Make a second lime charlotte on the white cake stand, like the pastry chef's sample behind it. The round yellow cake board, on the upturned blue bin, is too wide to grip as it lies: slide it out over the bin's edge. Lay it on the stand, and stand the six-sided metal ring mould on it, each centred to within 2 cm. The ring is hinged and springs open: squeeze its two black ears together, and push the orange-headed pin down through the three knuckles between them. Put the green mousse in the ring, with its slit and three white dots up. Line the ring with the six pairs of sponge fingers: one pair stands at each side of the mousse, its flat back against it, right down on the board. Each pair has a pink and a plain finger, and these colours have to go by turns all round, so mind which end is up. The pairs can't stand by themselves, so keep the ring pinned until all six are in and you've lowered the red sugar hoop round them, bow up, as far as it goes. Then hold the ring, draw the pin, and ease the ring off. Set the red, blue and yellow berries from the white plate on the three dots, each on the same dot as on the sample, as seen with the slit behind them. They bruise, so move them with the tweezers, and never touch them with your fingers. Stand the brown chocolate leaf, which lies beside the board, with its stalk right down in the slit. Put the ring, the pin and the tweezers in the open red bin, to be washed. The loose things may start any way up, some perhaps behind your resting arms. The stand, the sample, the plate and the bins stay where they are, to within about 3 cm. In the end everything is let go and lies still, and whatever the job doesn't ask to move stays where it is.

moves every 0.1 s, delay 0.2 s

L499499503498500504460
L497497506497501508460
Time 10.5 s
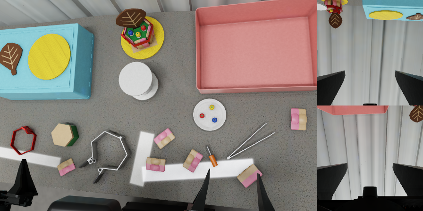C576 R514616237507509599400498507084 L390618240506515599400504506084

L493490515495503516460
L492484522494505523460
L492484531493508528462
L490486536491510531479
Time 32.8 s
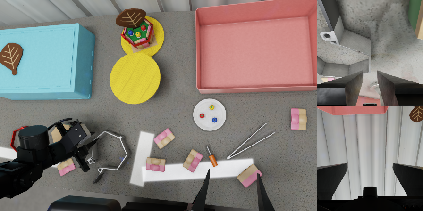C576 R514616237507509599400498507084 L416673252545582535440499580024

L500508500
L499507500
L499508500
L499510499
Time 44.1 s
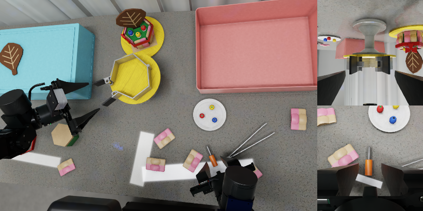C576 R507677236481588545592499540041 L424652281582538542455499589083

R500501498
hold
hold
hold
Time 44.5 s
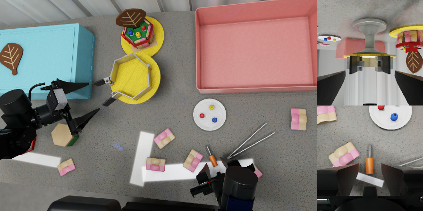C576 R507677235481588543592500540041 L424652281583537542455499589083

hold
R500507499 L504504502
R500512498 L507507504
R500510500 L507507506
R501506503 L505504507
R501505503 L505503507
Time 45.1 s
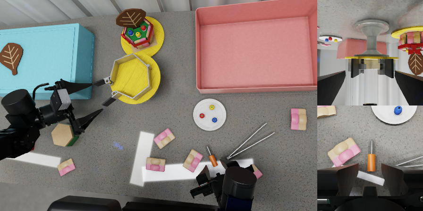C576 R507680234481589542591501540041 L426654281583537541456500590083

R500505502 L505503507
R500505502 L505504507
R500505502 L504504506
R500505502 L504503506501499501500
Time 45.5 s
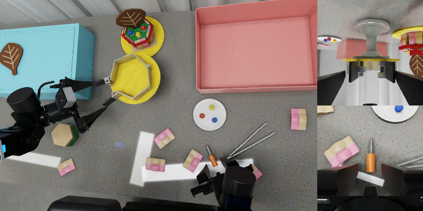C576 R507683234481588543592501540041 L429655283583537541456500590083

R500502502 L502502505
L500501504
L498501503
L498501503
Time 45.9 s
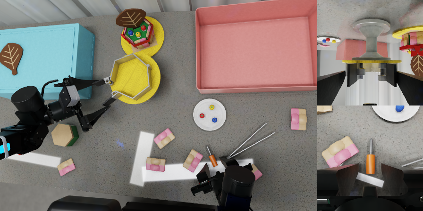C576 R507684235481588543591500541041 L430656284583537541456500590083

L498501503
L499501502
hold
hold
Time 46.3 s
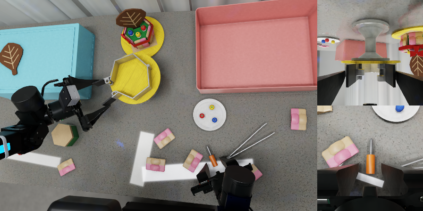C576 R507684235481588544591500541041 L430656284583537542455499589083

hold
hold
R500501500499500499460 L500500500500500500460
R500501500499500499460 L500500500500500500460
R501501499499501500475 L500500500500500500460
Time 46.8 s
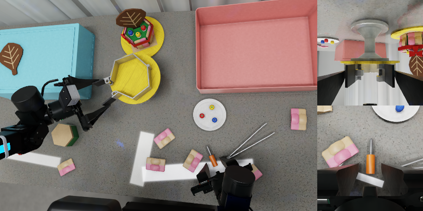C576 R506684235481588544591500541025 L430656284583537542455499589069

R502501499499501500486 L500500500500500500460
R502501499499501499486 L500500500500500500462
R501501499499501499486 L500500500500501500479
L500500500500501500480
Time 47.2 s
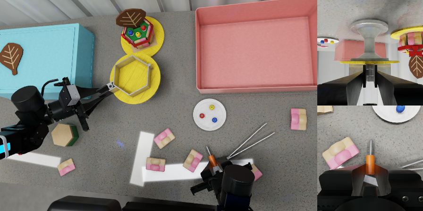C576 R506684235480588543591500541015 L430656284583537542455499589021

L500500499500500500480
hold
hold
hold
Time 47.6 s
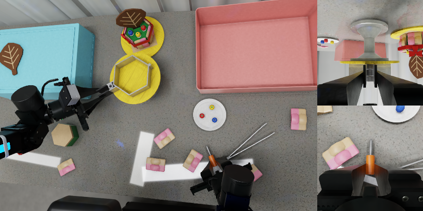C576 R506684235481588543591500540015 L430656284583537542455499589021

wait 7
R501493500
R501486500
R492472503504488498490
R484462506507477497490
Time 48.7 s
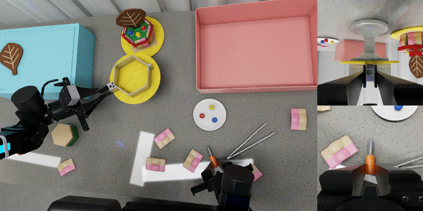C576 R507683234483589542592499540015 L430656284583537542455499589021

R475464509511464493490
R469470510514455490490
R466473514517451488490
R466472519520450488490
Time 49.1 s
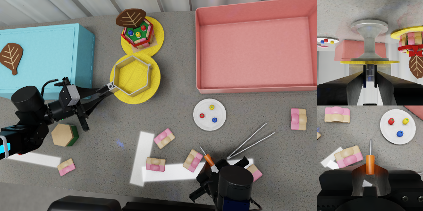C576 R501670237476586545570484569014 L430656284583537542455499589021

R465472521522451488490
R465472522524451488490
R464472523526452487490
R463473524527452487490
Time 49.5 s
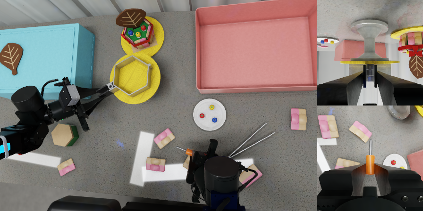C576 R490661244463581546516457589014 L430656284583537542455499589021

R463474525528453488490
R463473526530453488490
R461473527532454488490
R461473528533455489490
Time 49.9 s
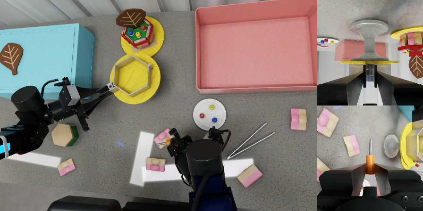C576 R477653252450574544460435564014 L430656284583537542455499589021

R461474529534455490490
R460475530536456490490
R459475530537457491490
R459475530538457492490
